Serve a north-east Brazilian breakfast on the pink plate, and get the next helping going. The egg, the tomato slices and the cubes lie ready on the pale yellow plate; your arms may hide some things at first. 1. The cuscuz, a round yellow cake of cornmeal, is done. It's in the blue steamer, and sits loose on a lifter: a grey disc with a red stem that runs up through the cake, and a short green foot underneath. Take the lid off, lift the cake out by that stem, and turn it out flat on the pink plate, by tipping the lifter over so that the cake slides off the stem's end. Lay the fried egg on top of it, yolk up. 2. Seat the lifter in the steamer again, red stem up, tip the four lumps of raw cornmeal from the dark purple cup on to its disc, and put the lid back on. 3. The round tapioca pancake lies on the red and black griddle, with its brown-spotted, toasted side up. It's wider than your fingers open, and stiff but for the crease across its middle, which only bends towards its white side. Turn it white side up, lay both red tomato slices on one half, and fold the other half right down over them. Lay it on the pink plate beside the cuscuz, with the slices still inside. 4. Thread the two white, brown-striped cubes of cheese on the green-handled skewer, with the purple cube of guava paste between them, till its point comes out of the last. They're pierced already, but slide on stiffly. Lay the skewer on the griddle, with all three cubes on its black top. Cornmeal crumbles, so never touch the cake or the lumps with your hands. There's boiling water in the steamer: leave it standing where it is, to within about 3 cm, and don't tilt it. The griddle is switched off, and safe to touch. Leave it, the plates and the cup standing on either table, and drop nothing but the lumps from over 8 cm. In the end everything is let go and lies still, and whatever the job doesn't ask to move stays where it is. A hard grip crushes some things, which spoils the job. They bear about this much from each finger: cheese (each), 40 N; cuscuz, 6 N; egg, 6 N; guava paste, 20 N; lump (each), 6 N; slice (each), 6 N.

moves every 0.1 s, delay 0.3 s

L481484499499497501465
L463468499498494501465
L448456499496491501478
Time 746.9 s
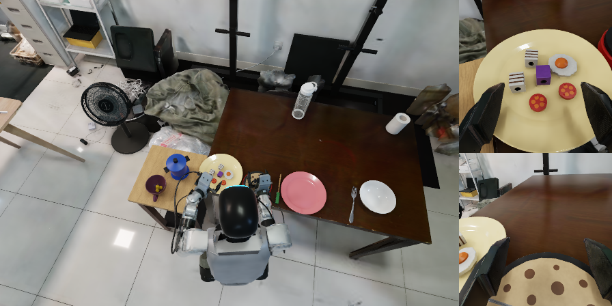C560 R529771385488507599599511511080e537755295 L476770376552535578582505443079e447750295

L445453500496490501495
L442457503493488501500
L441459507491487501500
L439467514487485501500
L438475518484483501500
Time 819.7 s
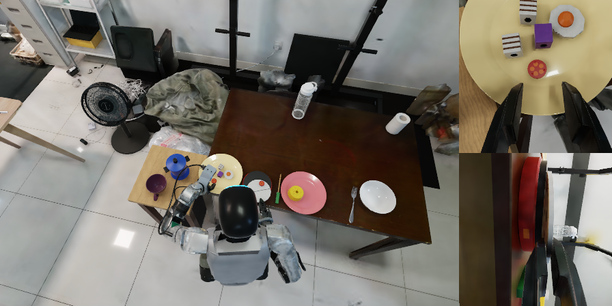C560 R531778350489510599498401510005e550746271 L473775372540575553581498441040e436739311

L496499502
L497499502
L498499501
hold
hold
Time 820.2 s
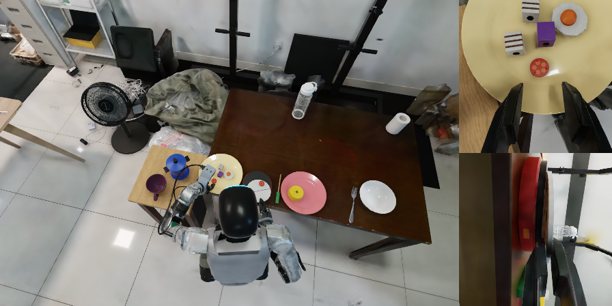C560 R531778350489510599498401510005e550746271 L472775372539575554581499442040e435739311

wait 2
L506515507500502501500
L511529514500505501500
L513533516500505501500
L511528512500504501500
L507516506
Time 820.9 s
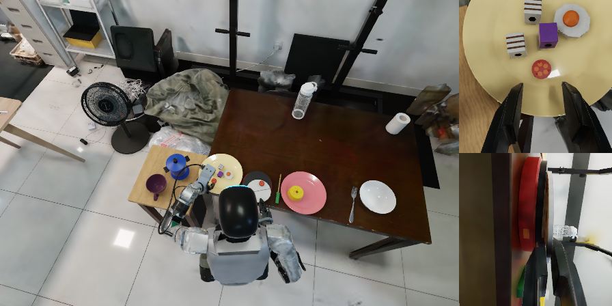C560 R531778350489510599498401510005e550746271 L472777373540575554581499441040e436739311

L504507503
L502504499499501500495
L502504498498500500495
L503504497498500500495
L503504496498501500495
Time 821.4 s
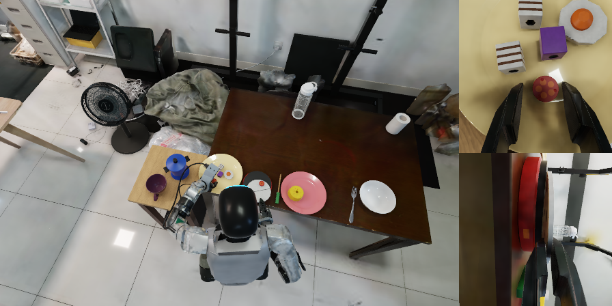C560 R531778350489510599498401510005e550746271 L475784378541574554579500439039e440740315

L503504496498501500495
L502504496498501500495
L501504496498501500495
L501503496498500500495
L501503497498500500495
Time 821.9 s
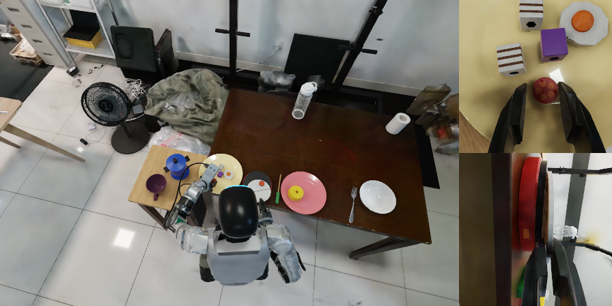C560 R531778350489510599498401510005e550746271 L475784379541574554579501439032e440740315

L501503497498500500495
L501503497
L500503497
L500502498
L500502498
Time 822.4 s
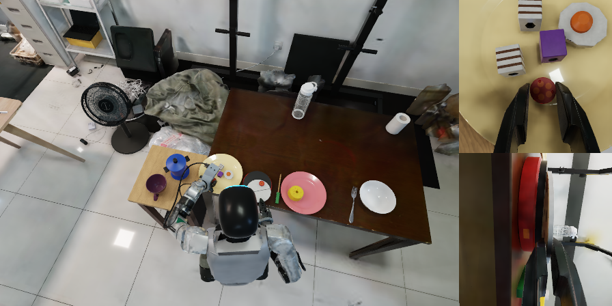C560 R531778350489510599498401510005e550746271 L475784379541574554579501438026e441740315

L500502498
L500502498
L499502498
L500502498
L500502498
L499502498
L499502498
L500502498
L500502498
L499502498
L499502498
L499502498
L500487498503500497500
L501472498507501493500
L516463497508508493500
L530457502510514493500
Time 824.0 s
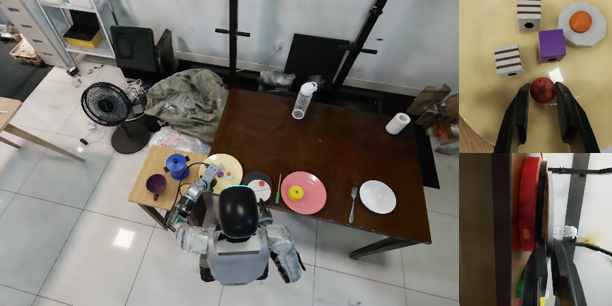C560 R531778350489510599498401510005e550746271 L476784378541574553579500438026e441740315

L550461499507523496500
L560469493504528498500
L563479490503530500500
L561487489503530501500
L555493492504528502500
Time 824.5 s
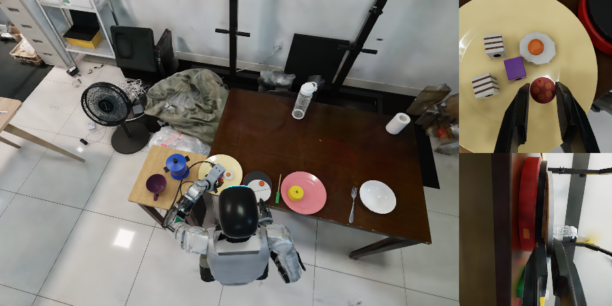C560 R531778350489510599498401510005e550746271 L488774374557570544565496424026e440738317

L554494493505527502500
L550496494505525502500
L548496496505524502500
L530495501505515501500
L512495507505506499500
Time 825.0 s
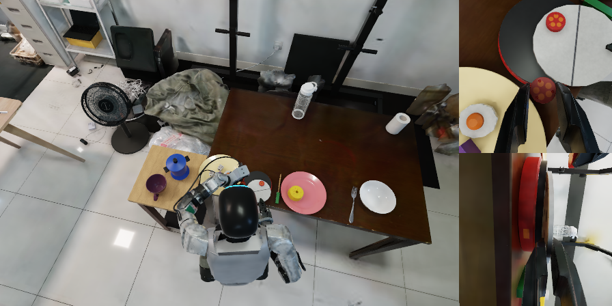C560 R531778350489510599498401510005e550746271 L514772367569571514525494403026e452733329

L502492508505501498500
L504490509505501497500
L504490508505501497500
L504489509505501497500
L504490507505500498500
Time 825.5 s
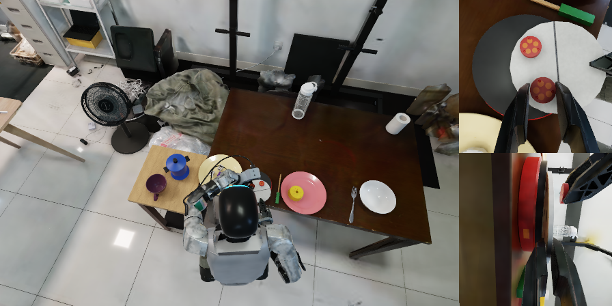C560 R531778350489510599498401510005e550746271 L523773365568573502509494401026e461731333

L502493505503500498500
L501496503
L500498502
hold
hold
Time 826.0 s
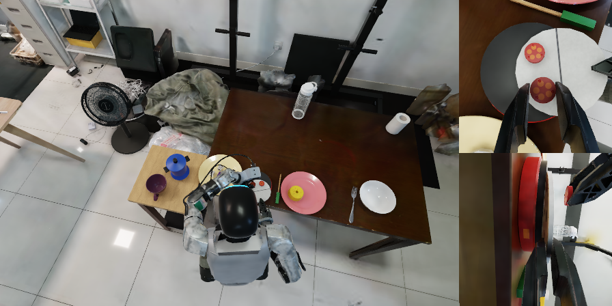C560 R531778350489510599498401510005e550746271 L524771366570571504508498400026e461730333

hold
L506507502
L513515504
L511520504
L505519501
L500512500
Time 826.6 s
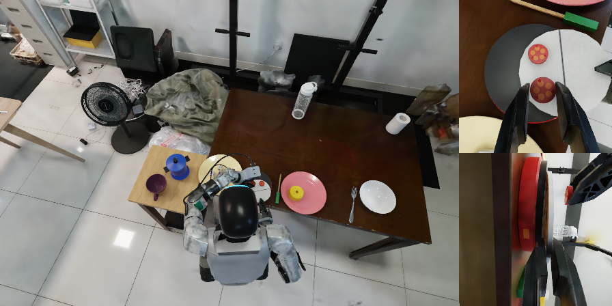C560 R531778350489510599498401510005e550746271 L525772368570571505509498400026e462730333

L499508498
L500505497500500501509
L501504496500501501509
L501504495499501501506
L501504495
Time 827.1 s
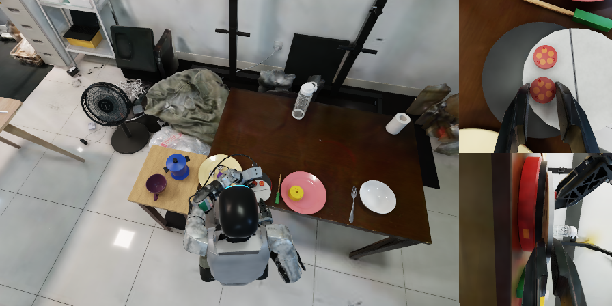C560 R531778350489510599498401510005e550746271 L526776369570571506509499400027e467731333

L501503497
L500502498
hold
hold
hold
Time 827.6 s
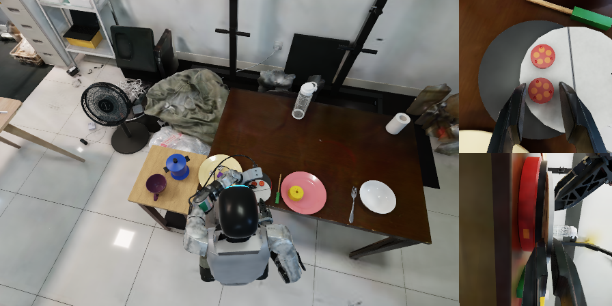C560 R531778350489510599498401510005e550746271 L527777369570572505509499400033e467731333

hold
L496488500
L492476499501501499500
L490476497502506495495
L491482495503510491495
L492492494505514487492
L491498494506515487492
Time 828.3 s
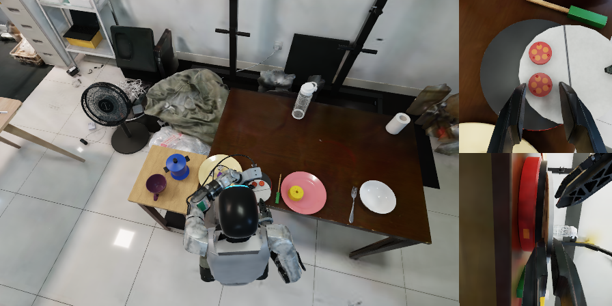C560 R531778350489510599498401510005e550746271 L524774368569572505507499400033e464731333

L492503496506513488492
L492506498505511490492
L493509500503507494492
L496510501502504496492
L498512501501501498493
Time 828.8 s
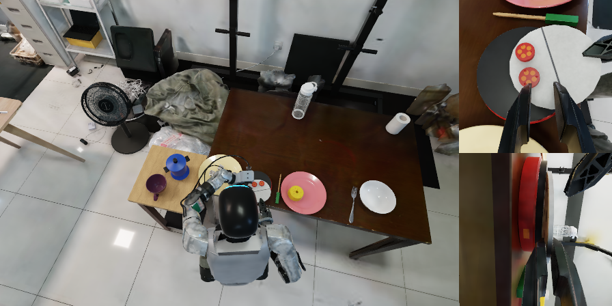C560 R531778350489510599498401510005e550746271 L521773365580560494489506401020e458733331

L498513501501500499495
L497509502500499500495
L497504502500499500495
L497503501
L498502501
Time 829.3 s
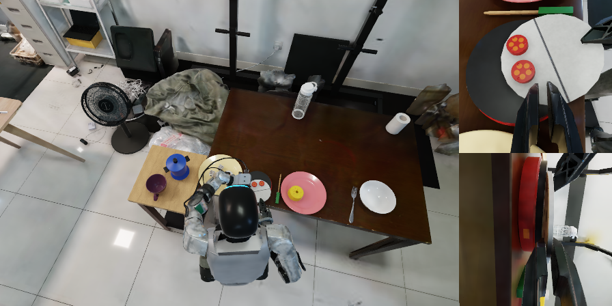C560 R531778350489510599498401510005e550746271 L520777364582557491483509402006e462734330

L497503501
L497503500
L497502501
L498502501
L498502500
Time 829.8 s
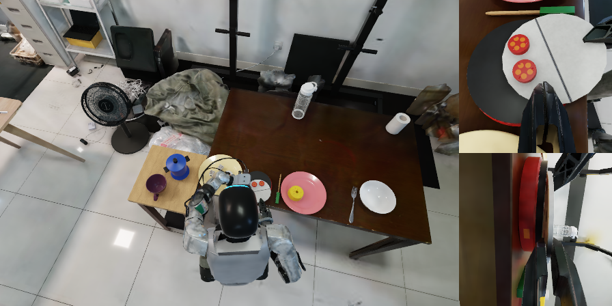C560 R531778350489510599498401510005e550746271 L520778364582556492483510402000e462734330

L498502501
L498502500
L498502500
hold
hold
R500500500500500500527
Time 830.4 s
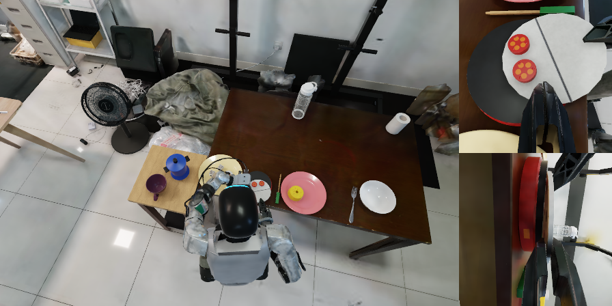C560 R531778350489510599498401510005e550746271 L520778364582556492484509402000e462734330

R500500500500500501527
R500501500500500500519
hold
hold
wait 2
R500493501495500500500
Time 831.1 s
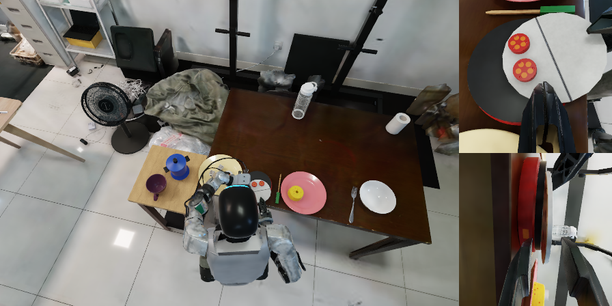C560 R531777350488510599498400510030e550746270 L520778364582556492484509402000e462734330

R500486501490500500500
R499476504490500499500
R498473505491500499500
R498471510496500499500
R497470513
R497474518
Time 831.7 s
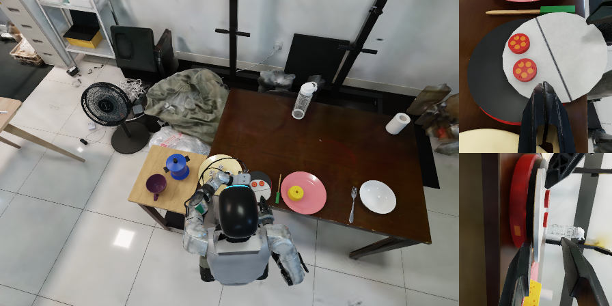C560 R531774351489521597498402521030e552745269 L520778364582556492484509402000e462734330

R498476521
R498483523
R499489523
R499492520
R500496518
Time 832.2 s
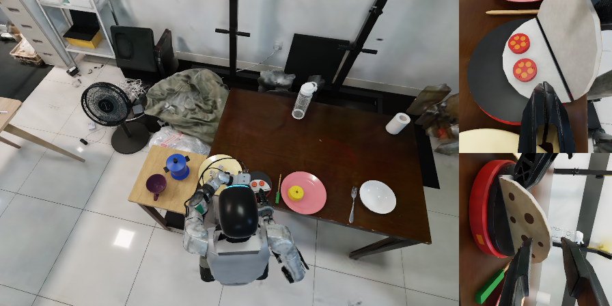C560 R529765357488525596498403525030e553746272 L520778364583556492484509402000e462734330

R501488512
R502479507
R502477510501500499534 L489492502
R501479517502500499534 L478483503
R500486521501500499522 L469480508499493499532
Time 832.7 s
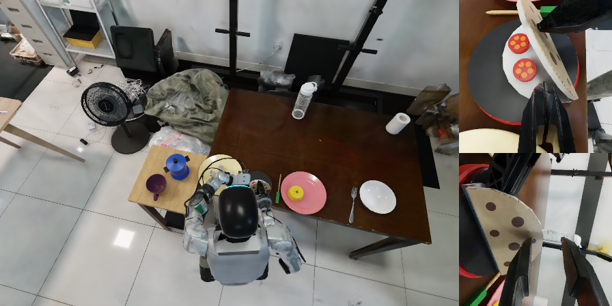C560 R528761365488525596498403525030e552749279 L520778364583556492484509402000e461734330

R500491520 L473476512498486496532
R501502514 L477474519499477493522
R502510509 L476476525499470493505
R502516505 L472478528498466494500
R501518504 L471477531499464494500
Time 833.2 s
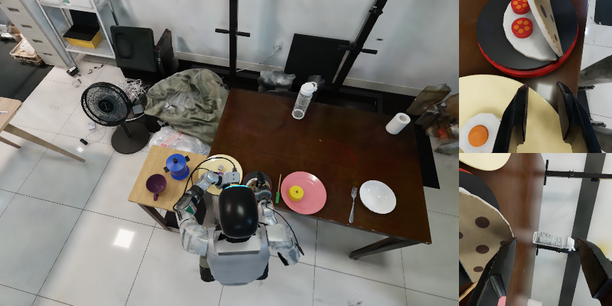C560 R527755372487524596497403524064e552751286 L505777366580561500497503400030e449734327

R501515503 L484479523501477495500
R500514502 L498480515503490495500
R500513502 L507482509504498495500
R500513501 L507483508505500495500
R500508501 L507483508505500495500
